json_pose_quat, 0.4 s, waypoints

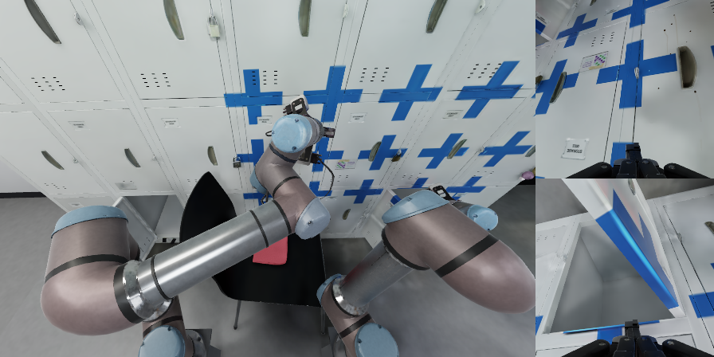R 521 -706 188, 72 -12 -68, 20 98 3, 0. L 544 -176 571, 77 -39 -50, 40 91 -10, 0. Camera -51 -15 982, 68 1 -73, -1 -100 -2
{"right": {"position": [0.521, -0.706, 0.188], "rotation": [0.400, 0.097, 0.911, -0.024], "gripper": 0.000}, "left": {"position": [0.544, -0.176, 0.571], "rotation": [0.478, 0.155, 0.853, -0.142], "gripper": 0.000}}

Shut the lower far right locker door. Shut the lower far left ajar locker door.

{"right": {"position": [0.468, -0.605, 0.149], "rotation": [0.375, 0.188, 0.905, -0.070]}, "left": {"position": [0.544, -0.176, 0.570]}}
